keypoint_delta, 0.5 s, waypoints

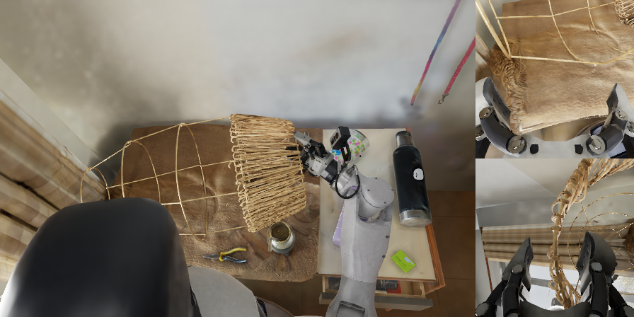R 39 773 494, -73 -23 64, -32 95 -3, 58. L -519 946 288, 33 28 90, 94 -4 -33, 126. Camera 1086, -12 86 50, 99 14 0

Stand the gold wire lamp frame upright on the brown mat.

R494500499481555498518445501
